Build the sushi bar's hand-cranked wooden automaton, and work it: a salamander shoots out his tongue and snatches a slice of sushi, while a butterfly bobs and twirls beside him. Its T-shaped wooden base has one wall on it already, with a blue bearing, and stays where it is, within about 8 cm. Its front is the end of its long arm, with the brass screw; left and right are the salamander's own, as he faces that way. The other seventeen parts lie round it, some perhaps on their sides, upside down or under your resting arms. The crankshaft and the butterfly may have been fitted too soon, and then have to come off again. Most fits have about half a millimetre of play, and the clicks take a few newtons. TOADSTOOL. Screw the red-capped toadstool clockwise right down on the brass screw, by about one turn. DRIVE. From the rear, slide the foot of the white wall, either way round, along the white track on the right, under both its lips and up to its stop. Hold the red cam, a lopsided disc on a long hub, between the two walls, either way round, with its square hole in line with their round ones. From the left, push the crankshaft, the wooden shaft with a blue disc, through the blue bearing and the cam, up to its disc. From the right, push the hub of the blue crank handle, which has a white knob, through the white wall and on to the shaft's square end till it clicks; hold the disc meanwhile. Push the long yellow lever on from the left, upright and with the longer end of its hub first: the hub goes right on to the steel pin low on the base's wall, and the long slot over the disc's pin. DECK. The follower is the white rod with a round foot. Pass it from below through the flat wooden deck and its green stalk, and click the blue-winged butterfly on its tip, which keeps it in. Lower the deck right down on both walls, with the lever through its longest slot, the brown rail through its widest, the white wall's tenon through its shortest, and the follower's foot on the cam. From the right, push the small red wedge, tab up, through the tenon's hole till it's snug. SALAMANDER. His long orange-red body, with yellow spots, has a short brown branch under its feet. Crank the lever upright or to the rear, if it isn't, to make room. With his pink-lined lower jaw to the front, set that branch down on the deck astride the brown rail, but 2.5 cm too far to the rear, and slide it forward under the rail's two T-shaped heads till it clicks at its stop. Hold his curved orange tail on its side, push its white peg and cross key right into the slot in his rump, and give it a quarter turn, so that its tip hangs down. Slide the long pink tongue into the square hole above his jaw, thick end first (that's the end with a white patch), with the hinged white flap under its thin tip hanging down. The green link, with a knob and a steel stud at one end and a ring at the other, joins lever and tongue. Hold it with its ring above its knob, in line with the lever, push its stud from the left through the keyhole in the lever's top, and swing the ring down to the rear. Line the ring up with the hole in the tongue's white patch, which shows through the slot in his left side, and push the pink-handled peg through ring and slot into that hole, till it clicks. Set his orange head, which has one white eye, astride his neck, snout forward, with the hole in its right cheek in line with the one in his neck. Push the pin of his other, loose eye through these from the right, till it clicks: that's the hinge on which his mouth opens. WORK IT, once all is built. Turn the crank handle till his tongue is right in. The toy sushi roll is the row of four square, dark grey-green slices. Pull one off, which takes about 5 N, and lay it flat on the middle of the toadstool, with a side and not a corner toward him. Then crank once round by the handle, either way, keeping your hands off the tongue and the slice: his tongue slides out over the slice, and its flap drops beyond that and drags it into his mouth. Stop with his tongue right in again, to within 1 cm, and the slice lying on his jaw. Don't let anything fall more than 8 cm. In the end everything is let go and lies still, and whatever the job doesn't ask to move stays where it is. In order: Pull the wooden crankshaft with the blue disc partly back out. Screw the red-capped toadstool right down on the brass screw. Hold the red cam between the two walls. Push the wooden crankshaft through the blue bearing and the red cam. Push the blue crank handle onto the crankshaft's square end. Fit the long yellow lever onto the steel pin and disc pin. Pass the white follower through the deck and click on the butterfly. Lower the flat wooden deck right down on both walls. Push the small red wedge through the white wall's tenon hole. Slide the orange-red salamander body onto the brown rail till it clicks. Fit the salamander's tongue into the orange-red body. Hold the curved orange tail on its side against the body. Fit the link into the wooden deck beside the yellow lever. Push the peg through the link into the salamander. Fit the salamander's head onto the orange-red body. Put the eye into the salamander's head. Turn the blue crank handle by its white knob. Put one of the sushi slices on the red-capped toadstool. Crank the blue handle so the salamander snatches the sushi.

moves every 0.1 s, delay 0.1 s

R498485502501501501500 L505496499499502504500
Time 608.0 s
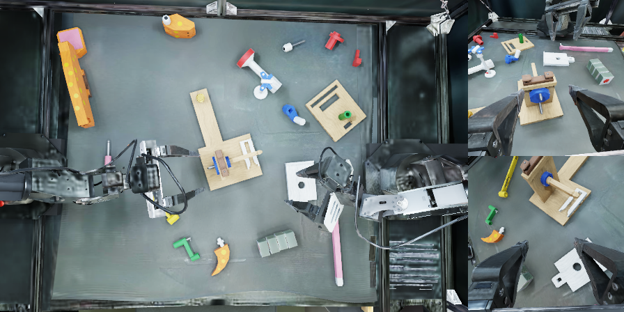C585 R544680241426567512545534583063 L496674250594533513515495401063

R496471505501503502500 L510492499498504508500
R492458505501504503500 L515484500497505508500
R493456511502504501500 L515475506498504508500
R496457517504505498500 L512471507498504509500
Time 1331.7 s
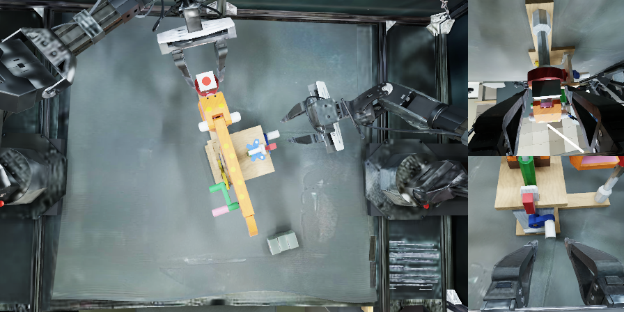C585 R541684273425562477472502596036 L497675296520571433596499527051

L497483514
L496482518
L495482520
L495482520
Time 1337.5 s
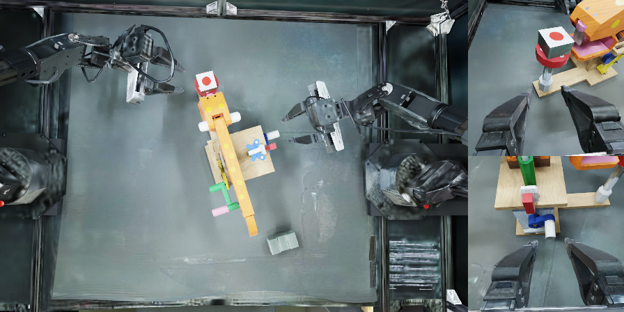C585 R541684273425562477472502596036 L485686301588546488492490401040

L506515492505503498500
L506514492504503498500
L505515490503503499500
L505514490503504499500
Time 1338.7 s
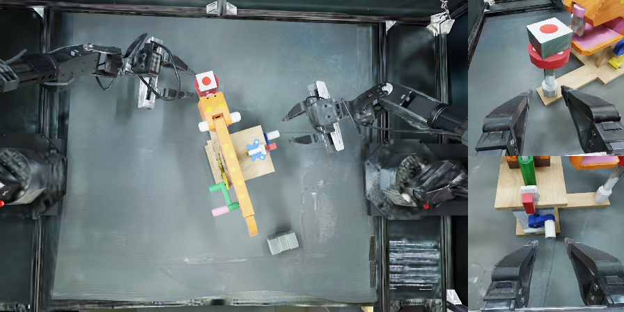C585 R541684273425562477472502596036 L490691300590542489487502401040

L498503497
L499502499
hold
hold
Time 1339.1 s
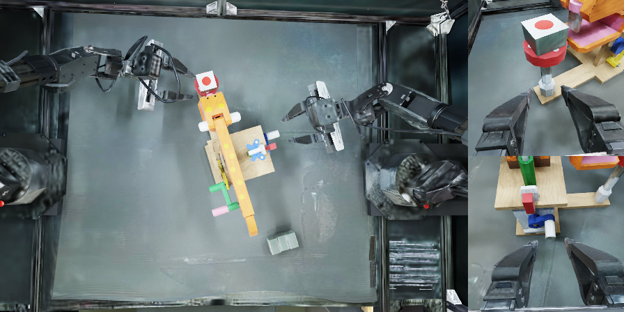C585 R541684273425562477472502596036 L489692299590542489487502401040

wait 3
R495504498 L507503498
R491507497 L512506498
R491507496 L512505499
R491506495 L513501502
R492505496 L512500504
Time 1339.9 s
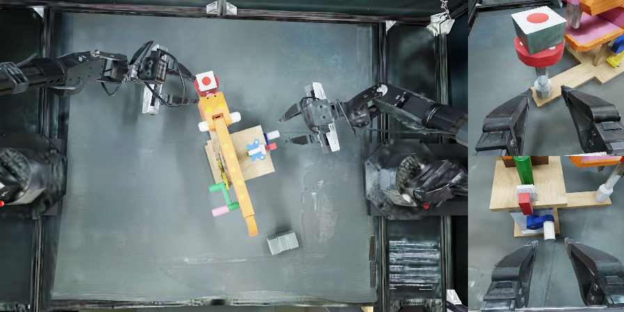C585 R539686273425562477473503596036 L492695297589543488486500401040

R492504497 L512500503
R492503497 L512499503
R493502497 L509498504
R494503496 L509498504
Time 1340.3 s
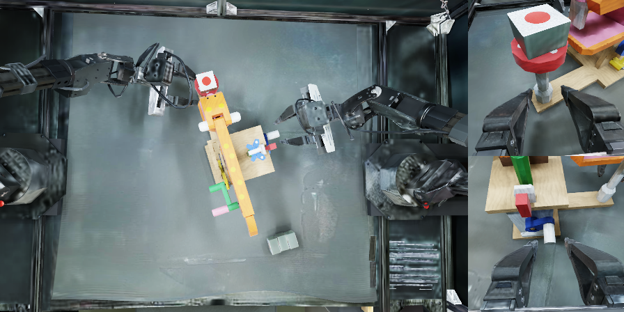C585 R538688272425562477473503596036 L495696297589543488486500401040

R493503496 L509499504
R492504496 L511498503
R494502497 L509497503
R496500498 L506496504
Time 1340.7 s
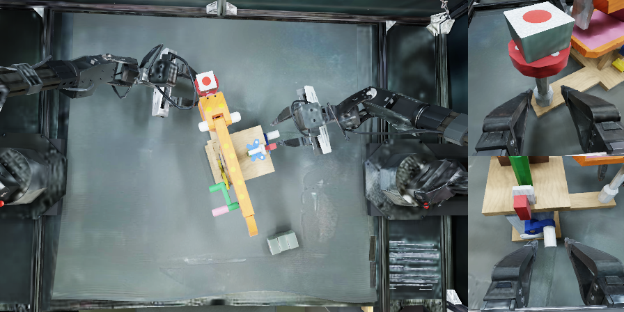C585 R536689272425562477473503596036 L497697296589543488486500401040

R497499497500499500464 L505496504502500499460
R498500497500499500464 L504495505502500499460
R497500497500498500479 L504495504502500499475
R498499498500499501486 L504496501501501499484
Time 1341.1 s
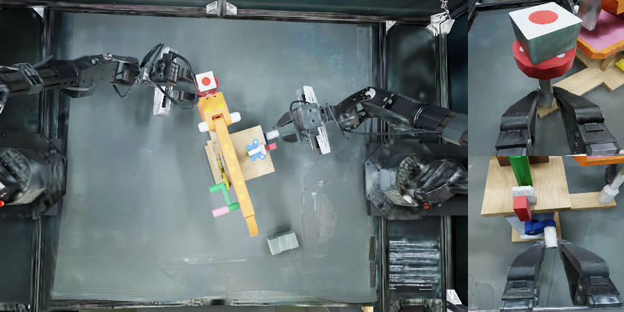C585 R536689272425562477473503596015 L497697297590543489487501401016

R498499498500499501486 L504496501501501499484
R498499498500499500486 L503496501501501499484
R499500497 L503497501
R499499498 L503496501
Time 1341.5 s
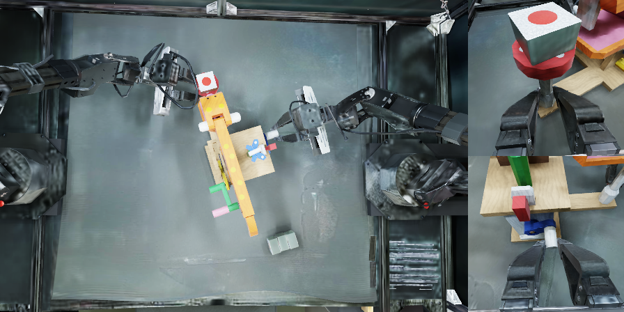C585 R536689272425562477473503596015 L497697298589543488486502401016

R499499498 L502496501
R499499498 L502497500
R499499498 L502497500
R499499498 L502497500
R499499498 L502497500
R499499499 L502497501
R499500498 L501497501
R499499498 L502497500
R499499498 L501498501
L501497501
L501498501
R499499499 L501497501
R499499499 L501498500
R498499499
hold
R499496498 L500499500
R500494495499499501490 L500500500
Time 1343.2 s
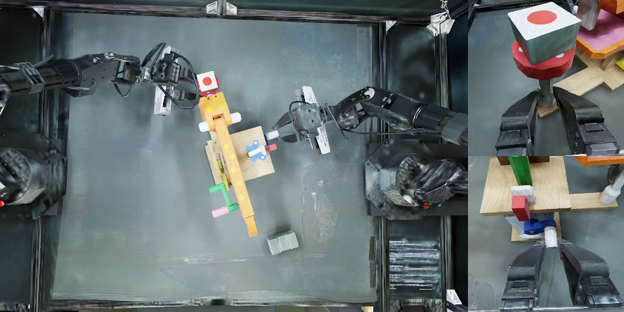C585 R536690272425562477473503596015 L498697298589543488486502401016

R500491493 L500501500
R501489491 L500502500
R501488489 L498504500
R502490489500499501490 L498504501
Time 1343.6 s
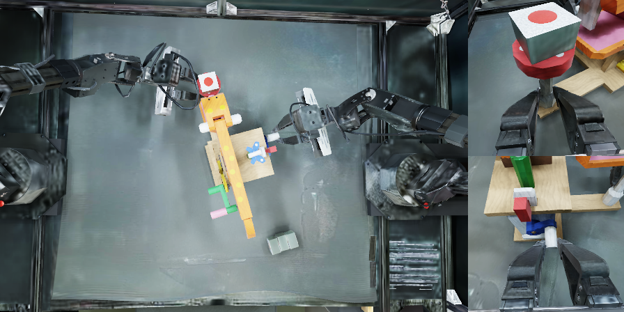C585 R536687269425562475471504596014 L498696297590542488486503401016

R503492489 L497504501
R504494489 L497505501
R504496488 L497505501
R505498487500499500490 L496505502
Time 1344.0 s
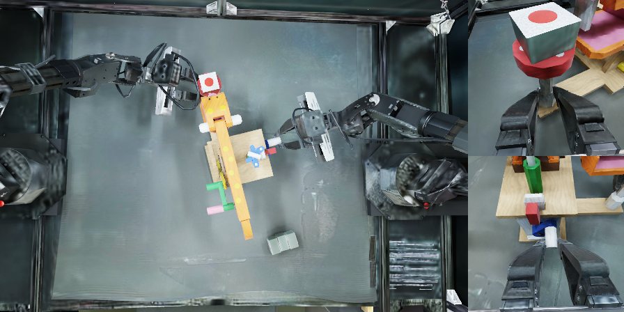C585 R537685267425562475471503596014 L499696297590542488486503401016

R505499487 L496504501
R506501487 L497503501
R506503487 L497503501
R506504487 L497503500
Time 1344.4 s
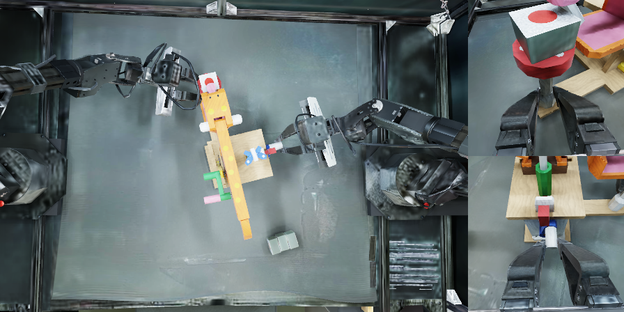C585 R538685264425561476471503596014 L499696297590542488486503401016

R506506487 L497503500
R507509487 L497502500
R507511487 L498502500
R507512486 L498501501
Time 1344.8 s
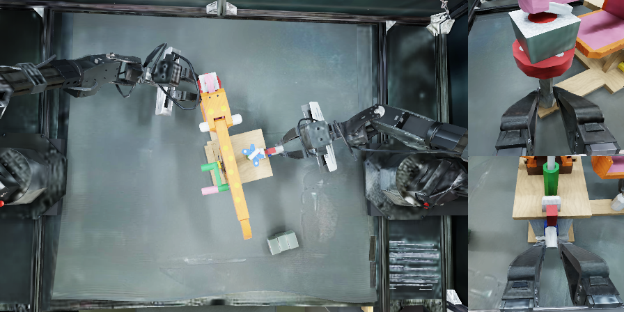C585 R538685262424560477473503596014 L498697297590542488485502401016

R507514486501498497490 L498501501
R508516486501498497490
R508516488500497497490
R508517488499497497490
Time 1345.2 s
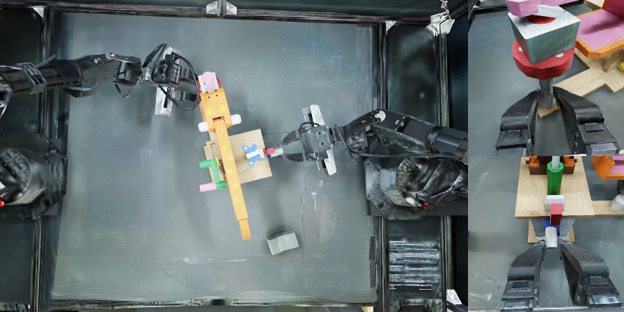C585 R538685261422559479474500596014 L498697297590543488485502401016

R509520488499497496490
R510521488499497495490
R509519489498498495490
R508518491498499495490
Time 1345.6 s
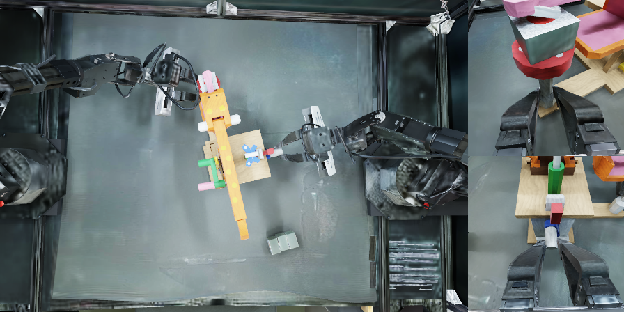C585 R537685261421557479474500597014 L498697297590543488485502401016

R509518491498498494490
R509518492498498494490
R509518492499498494490
R509518492499498494490
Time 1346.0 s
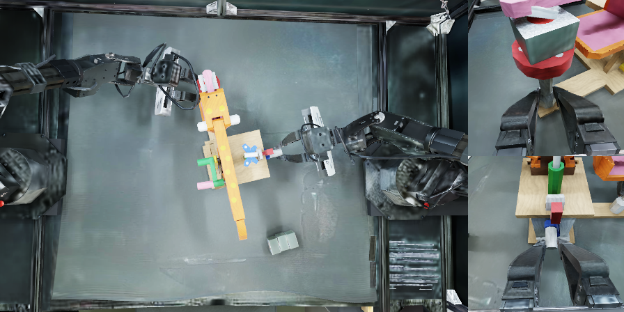C585 R537685261421557479474500597014 L498697297590543488486502401016

R509517492499498494490
R510518491499497494490
R509518492499498494490
R509518491499497494490
R509518492499498494490
R509518492499498494490
R510518492499497494490
R509518492499498494490
R510518491499497494490
R510518492499498494490
R500500500500500500490
R500500500 L500500500
R501502499
R501503499
R503505496501498498490 L497504501500500501490
R505507493501496497490 L496506501500500502490
R506509488501494497490 L494508503501500503490
R506509483501492497490 L492511504501499504490
R508510480501492497490 L492510507500498504490
R508510479500492497490 L492510509500498503490
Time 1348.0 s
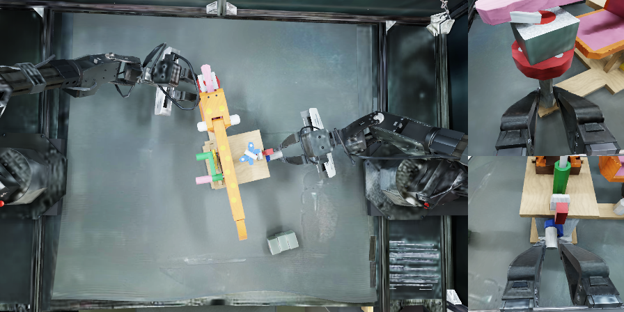C585 R538686258423558475469499595014 L498697297589543488486503401016

R507509484500494497490 L492510509500498503490
R507509486500495497490 L492510509500498503490
R508509486500496498490 L492510509500498503490
R508509486500497498490 L492510509500498503490
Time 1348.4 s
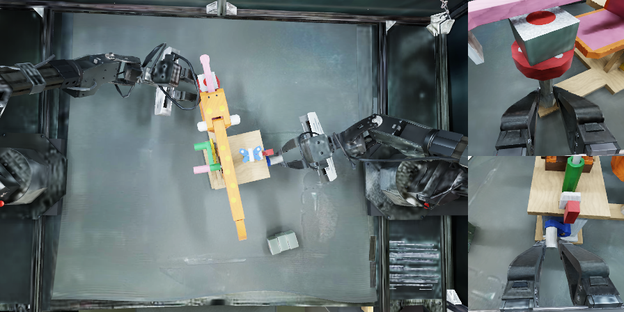C585 R538687257424559474468499595014 L498697297589543488486503401016

R508509488 L492510509500498503490
R507508491500499498490 L493510506500499503490
R507508493500500499490 L493510504500499503490
R506507496500501499490 L494509501500500503490
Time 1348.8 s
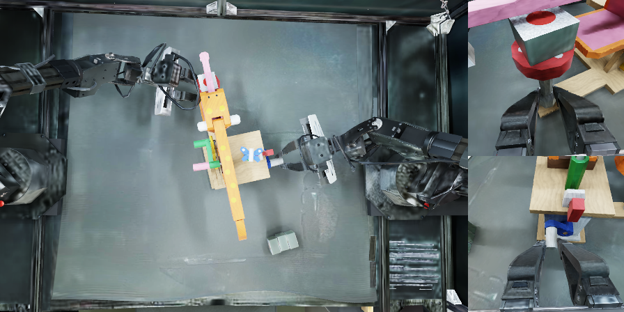C585 R538688256423559475469499595014 L498697297589543488486503401016

R505506498500502499490 L496509499500501502490
R505505499 L495509500
R505505498 L495509499
R506505499 L495509500
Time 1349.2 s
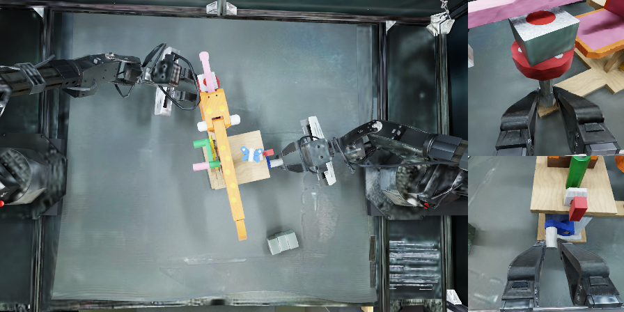C585 R538688255423559476470500596014 L498697297589543488486503401016

R505504499 L496509500
R506504499 L496508500
R505504500 L495509499
R504504500 L495509500
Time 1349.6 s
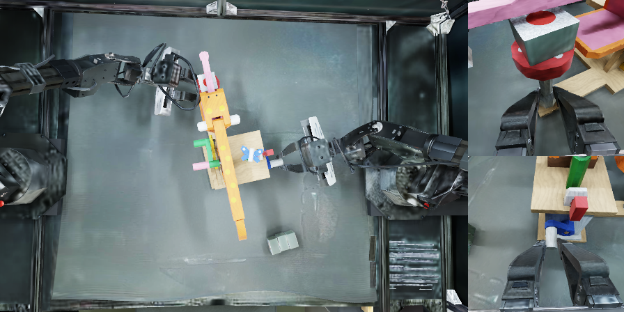C585 R538688255423559477471499596014 L498697297589543488485503401016

R503503500 L496508501
R503503500 L496507500
R503502500 L496509500
R503502500 L496508501
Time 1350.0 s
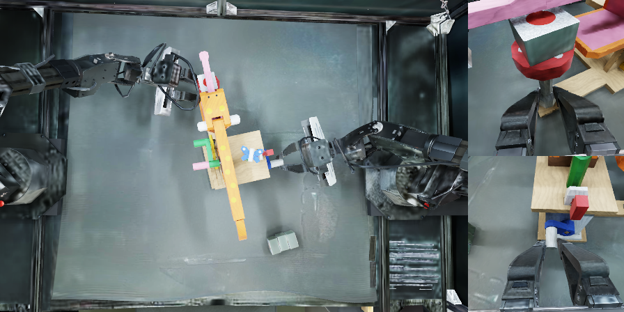C585 R539688255423559477470499596014 L498697297589543488485503401016

R503502500 L496508501
R502502500 L496508500
R502503500 L496507501
R502502500 L496508501
R502503500 L496508501
R502503500 L496508501
R502503500 L497508500
R502502500 L496508501
R502502500 L496508500
R502502500 L496508500
R502503500 L496508500
R502503500 L497508500
R502503500 L496508501
R502503500 L496507501
R502502500 L496508500
R502502500 L497508500
R502503500 L496507501
R502502500 L496508500
R502502500 L496508500
R502502500 L496508501
R502506498 L496508501
R503511496500499499490 L496508500
R503513496 L496508500
R503514495 L497508500
R502514497 L497507500
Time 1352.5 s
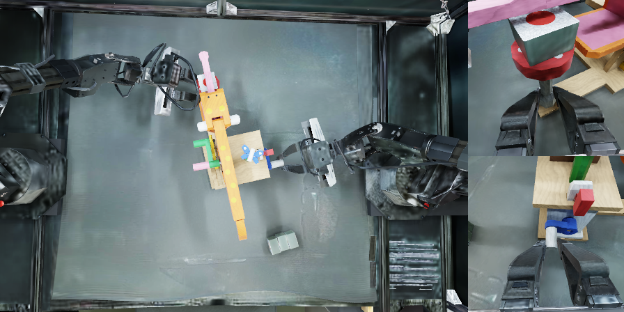C585 R539691255423559477470498595014 L498697297589543488485503401016

R502514498499500498490 L496508500
R502513500 L496508500
R502513501 L496508500
R501513503499501498490 L497508500
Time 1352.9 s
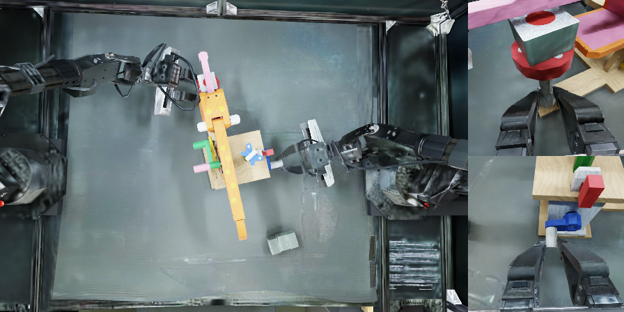C585 R539694255423559477470498595014 L498697297589543488485503401016

R501513505 L497507500
R500512507499502499490 L496508500
R500511509 L496508500
R499509510 L496508500
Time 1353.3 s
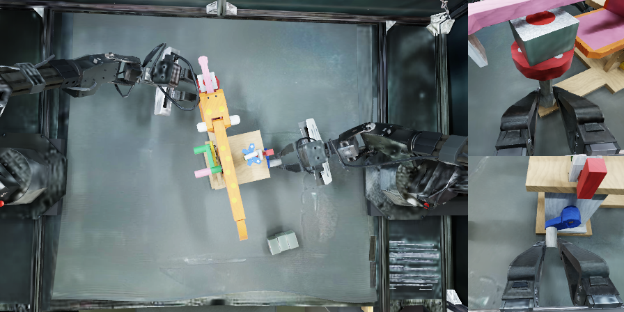C585 R539697256423559477471499596014 L498697297589543488485503401016

R499509511500502498490 L496508500
R498509513500502498490 L496507501
R498508514 L496507501
R498506515500502499490 L497507500
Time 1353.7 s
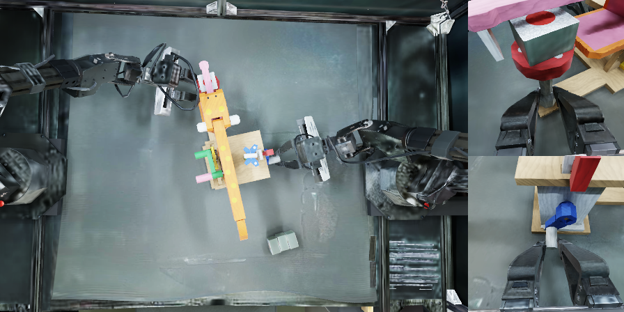C585 R538699258423559477471500596014 L498697297589543488485503401016

R498505515 L497508500
R497504516 L496508501
R496502518501503500490 L496508500
R496501517 L497508500
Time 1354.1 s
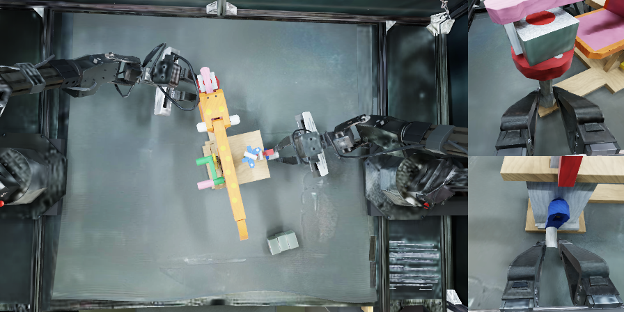C585 R538700260423559476471500596014 L498697297589543488485503401016

R496499517 L497507500
R496498518 L497507500
R495496519500503500490 L497507500
R495495519 L497507500
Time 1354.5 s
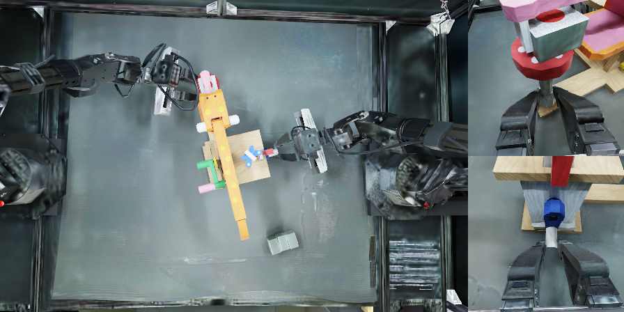C585 R538700262424560476470500595014 L498697297589543488485503401016

R495493519500503501490 L497507500
R494491519500503502490 L497507500
R494489519500503502490 L497507500
R494487518501503502490 L497507500
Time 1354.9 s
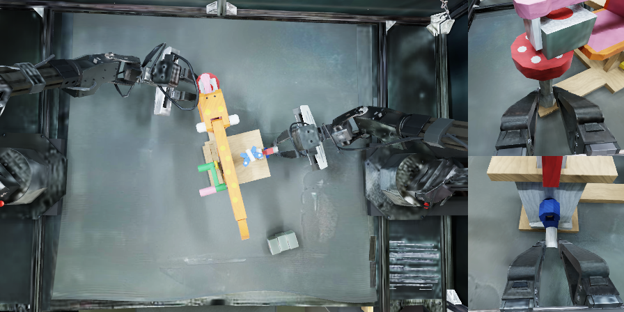C585 R538700263425561474469501595014 L498697297589543488485503401016

R493485518501503503490 L497507500
R492481518502503503490 L497507500
R492479518502503504490 L497507500
R492478516502503504490 L497507500
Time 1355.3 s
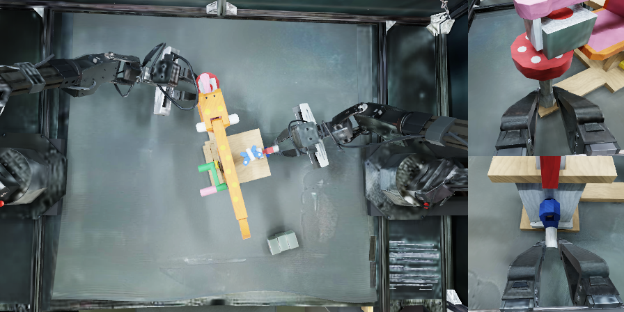C585 R538699264427562473467503595014 L497697298589543488485503401016

R491476515502503505490 L498508500
R491475513502502505490 L498507499
R491476511502502505490 L498508499
R491475509502502505490 L498508499
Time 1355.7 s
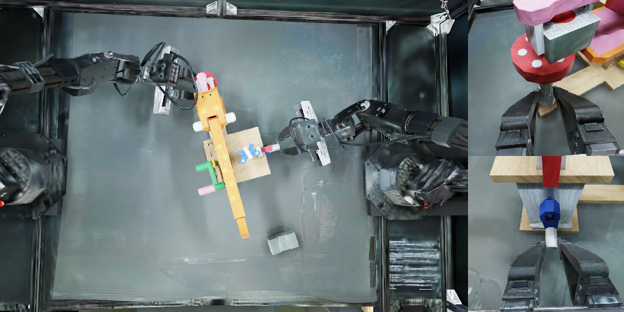C585 R538696265427563473468503595014 L497697298589543488485503401016

R491475507502502505490 L499508498
R491478508502502505490 L499508497
R492481509502502505490 L499507498
R491483509502502505490 L499508497
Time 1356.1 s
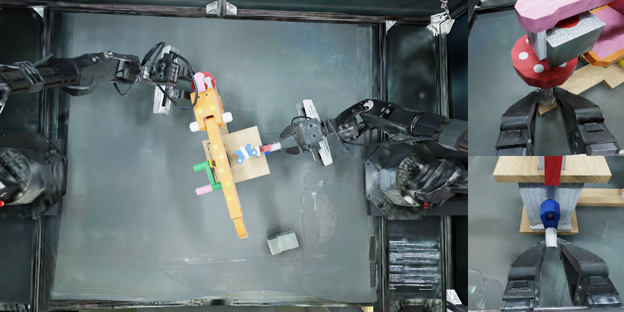C585 R539694265427563474468502595014 L497697298589543488485504401016

R491484508502501505490 L498509498
R491484508502501505490 L499508497
R491484508501502505490 L498509498
R492486508501502504490 L498509497499500503490
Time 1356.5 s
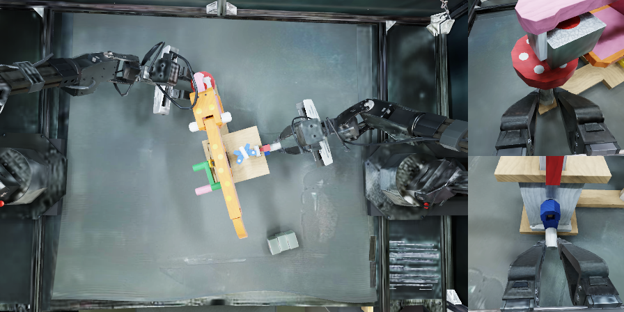C585 R538693265426562474468501595014 L497697298589543488485504401016

R493489507501502503490 L499509497
R494492506 L499509497
R496495505 L499509496498500503490
R498498503 L500509497
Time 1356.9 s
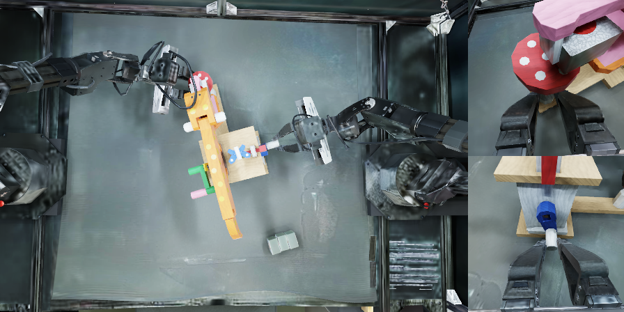C585 R536690267424560476469499595013 L497696298589543488485504401016

L499509497
R501503497 L499510496
R502504496 L499510496
R502504496 L499510496
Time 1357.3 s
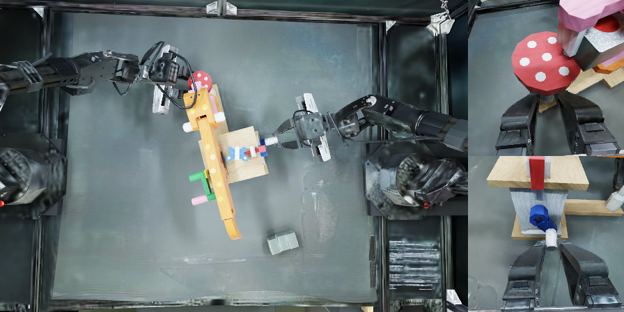C585 R536689268423559477471499596013 L497696298589543488485504401016

R502504496 L499510497
R502504496 L499510496
R502504496 L499510496
R502504496 L500509496
R502504496 L499510496
R502503497 L499510496
R501503497 L499509496
R502503497 L499510496
R501503497 L499510496
R501503498 L499510496
R501502498 L499510496
R501502499 L499510496
R501501498 L499510496
L499510496
L499510496
L499509496
L499510496
L499510496
L499509496
R500502500499500501490 L500509496
R502504500499500502490 L501510496
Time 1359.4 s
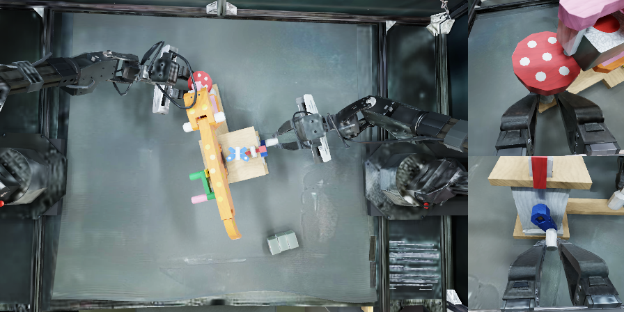C585 R536690267424560476470500595013 L497696298589543488485504401016

R502505501500500504490 L501510496
R503505504500501505490 L502510497
R503505505499502506490 L503511496
R504505506499502506490 L503510496
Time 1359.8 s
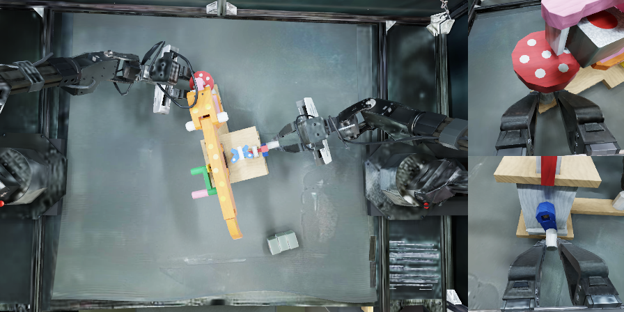C585 R537692266421556475468499595013 L497697298589543488485503401016

R503506505499502506490 L503510496
R503506506499502506490 L503510496
R503505506499502506490 L503511496
R503504506499502506490 L503511496
